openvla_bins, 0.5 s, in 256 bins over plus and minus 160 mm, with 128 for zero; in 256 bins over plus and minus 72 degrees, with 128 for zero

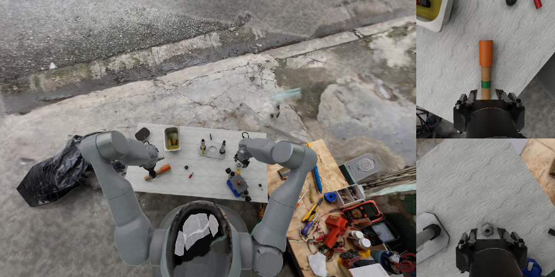R 197 162 1345, -1 39 92, 75 61 -25, 49. L -344 219 1297, -17 47 87, 50 80 -33, 46. Camera 1553, 1 -39 -92

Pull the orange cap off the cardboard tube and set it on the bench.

128 128 128 128 128 128 131 129 131 137 128 128 128 120
